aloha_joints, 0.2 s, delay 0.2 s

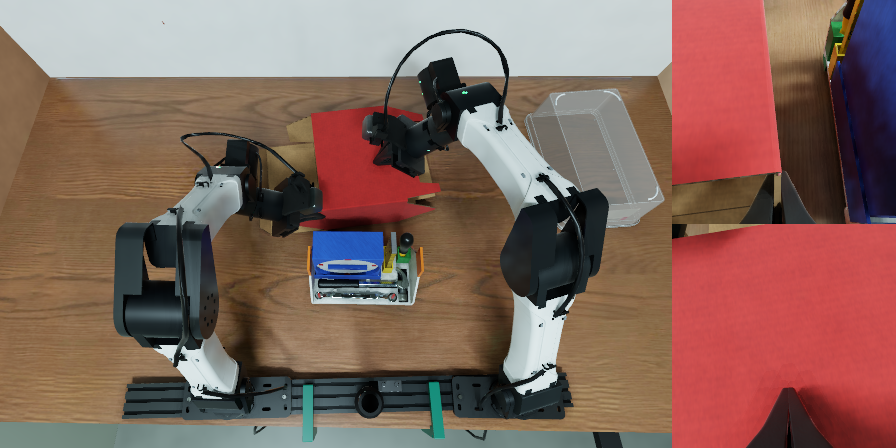R joints 16 127 111 -59 -37 -65, 437 -22 140, 5 64 -77, 100 -7 0, 0. L joints -3 110 66 -40 56 85, 341 99 93, 4 -83 -56, -100 -2 -4, 3. Camera 32 53 820, 37 2 -93, 0 -100 -2
[-0.056, 1.914, 1.150, -0.698, 0.976, 1.477, 0.03, 0.287, 2.212, 1.931, -1.030, -0.654, -1.141, 0.00]

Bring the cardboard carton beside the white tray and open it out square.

[-0.057, 1.926, 1.142, -0.727, 0.964, 1.463, 0.00, 0.290, 2.239, 1.889, -1.030, -0.589, -1.136, 0.00]
